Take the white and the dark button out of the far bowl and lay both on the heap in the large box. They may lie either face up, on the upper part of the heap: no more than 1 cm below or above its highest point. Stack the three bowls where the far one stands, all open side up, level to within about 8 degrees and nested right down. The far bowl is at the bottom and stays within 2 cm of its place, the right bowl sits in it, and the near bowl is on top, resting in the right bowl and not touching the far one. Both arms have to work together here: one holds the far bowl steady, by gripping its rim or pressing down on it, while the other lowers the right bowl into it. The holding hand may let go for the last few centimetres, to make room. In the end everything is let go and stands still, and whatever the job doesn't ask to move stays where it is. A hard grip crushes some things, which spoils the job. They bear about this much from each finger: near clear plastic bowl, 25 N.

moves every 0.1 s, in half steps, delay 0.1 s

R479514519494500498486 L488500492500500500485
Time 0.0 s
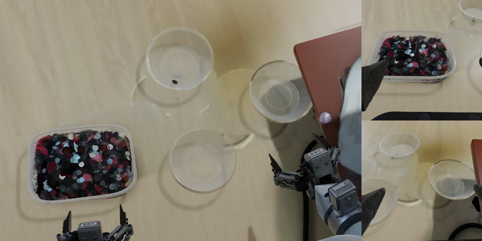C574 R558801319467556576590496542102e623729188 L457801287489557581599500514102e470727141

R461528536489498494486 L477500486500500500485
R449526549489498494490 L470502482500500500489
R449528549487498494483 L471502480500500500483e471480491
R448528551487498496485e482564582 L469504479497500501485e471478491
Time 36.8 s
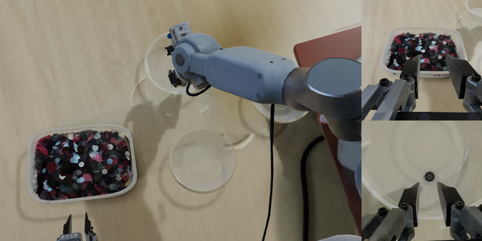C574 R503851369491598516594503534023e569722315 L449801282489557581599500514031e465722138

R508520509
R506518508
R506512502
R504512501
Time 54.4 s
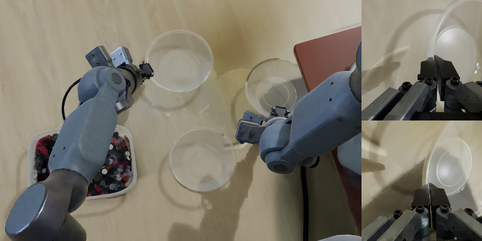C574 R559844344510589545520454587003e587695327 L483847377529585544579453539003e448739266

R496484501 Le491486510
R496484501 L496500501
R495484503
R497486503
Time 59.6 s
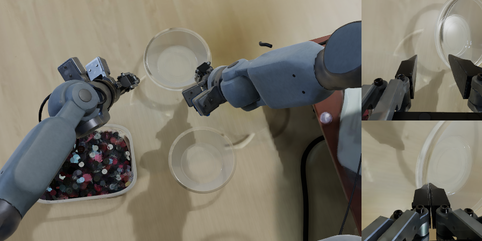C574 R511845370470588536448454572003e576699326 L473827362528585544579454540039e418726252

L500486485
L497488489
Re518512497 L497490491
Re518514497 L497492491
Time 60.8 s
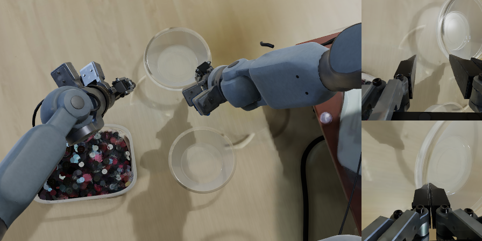C574 R511845370471588536448453572003e578701325 L471823358528585543579454539040e413723249

hold
R500500500501500498514
R500500500501500498514
R496500499500500500510
R496500499
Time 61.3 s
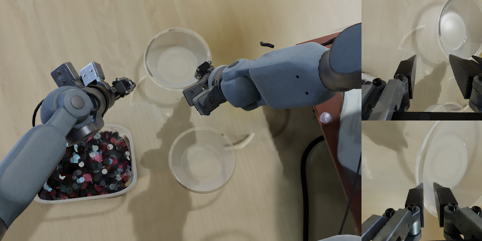C574 R512845370471589537448454572014e578701325 L471823358529585543579454539040e413723249

hold
hold
hold
R509474486
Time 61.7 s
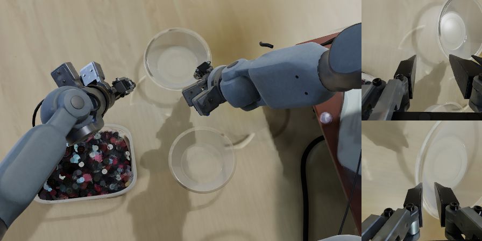C574 R511845370471589536448454572015e579700326 L471823358529585543579454539040e413723249

R519446474
R521450454
R520468437
R518484430e538488500
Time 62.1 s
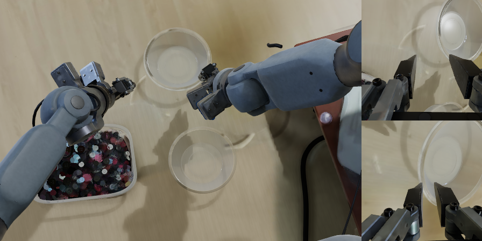C574 R514837364471588538449453572016e584694327 L471823358529585543579454539040e413723249

R518494432498498499505e535498496
R514498431500500500505
R514504418
R510504442
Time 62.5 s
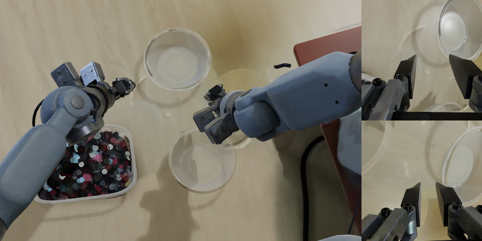C574 R518835351472588538448453571020e589693327 L471823358529585543579454539040e413723249

R511504445
R518502438e503502499
R519506420e500504500
R514504444
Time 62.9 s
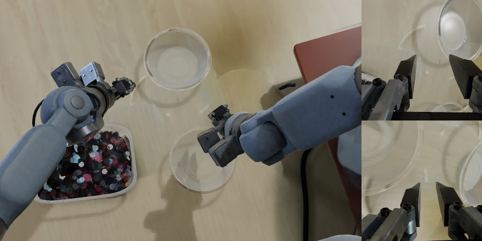C574 R520836340472588538449453572020e591695326 L471823358529585543579454539040e413723249

R511504445498498499506
R516504438498500499506
R520508418e490512499
R514504444e475500505
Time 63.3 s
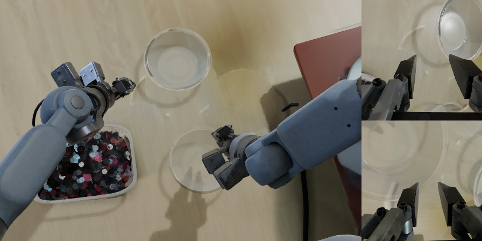C574 R523836328472588537449453572025e592697325 L471823358529585543579454539040e413723249

R511504445
R515500442
R520506425499500497500
R516504442e472508502
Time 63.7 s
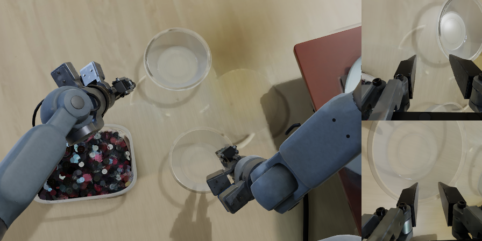C574 R525837317472588537448453571026e589699325 L471823358529585543579454539040e413723249

R508502454498500499505e461500504
R506500462500496500505
R512502464
R511502466e470504501
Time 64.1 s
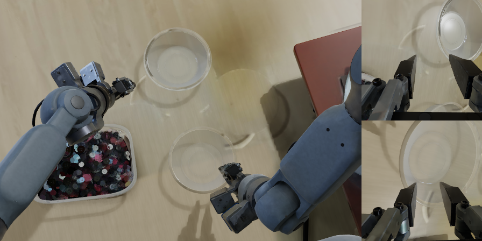C574 R526837308472589537448454572030e585701325 L471823358529585543579454539040e413723249

R510502474e459498504
R504500480
R507500485
R507500483e466498502
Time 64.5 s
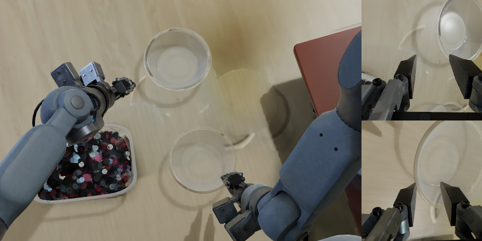C574 R528837303472589537448454572030e580701325 L471823358529585543579454539040e413723249

R508500482e456496501
R504498487
R505500491
R504500495
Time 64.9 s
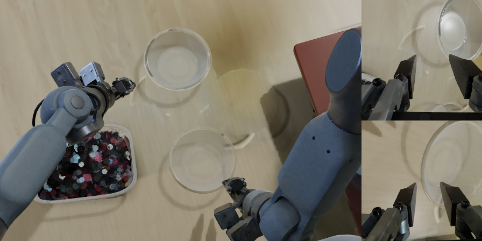C574 R528837301472589537448454572030e575701325 L471823358529585543579454539040e413723249

R504500495e484498499
Re483498501
hold
hold
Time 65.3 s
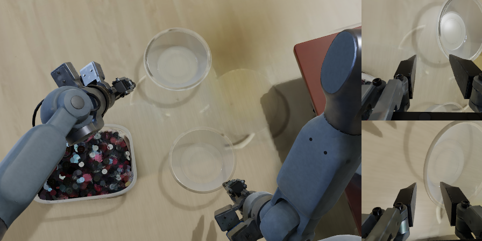C574 R529838300472589536448454572030e574701325 L471823358529585543579454539040e413723249

hold
hold
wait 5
R491522508
R484542516
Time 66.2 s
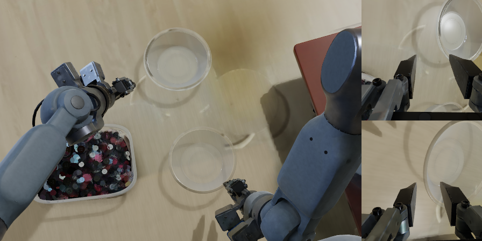C574 R529838300472589536447454572030e573701325 L471823358529585543579454539040e413723249

R486544519503500499494
R491534516503500499493
R493526510500500500490
R493520508500500500493
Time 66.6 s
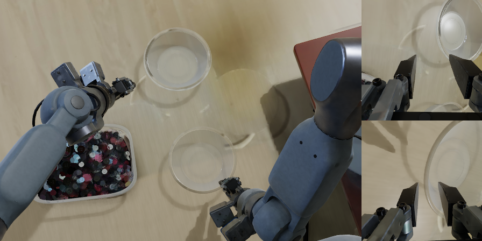C574 R526845303473589537447454571024e570705324 L471823358529585543579454539040e413723249

R496514507500500500493
R497512503500500500495
R497508501500500500488
R499504497500500500490
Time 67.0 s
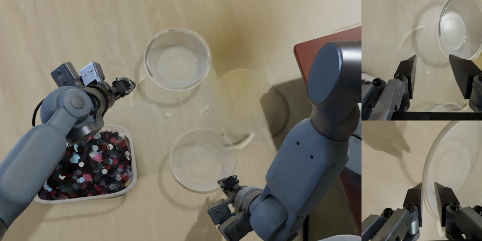C574 R525848304472589537447454571013e570706323 L471823358529585543579454539040e413723249

R500502500
hold
hold
hold
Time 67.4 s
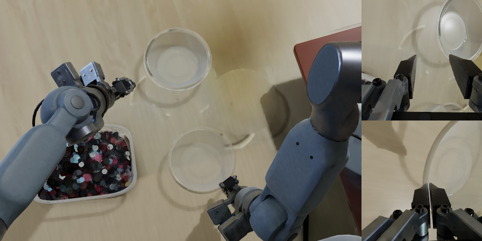C574 R525848304472589537447454571003e569706323 L471823358529585543579454539040e413723249

R500492500
R497480501
R497458503
R496444507
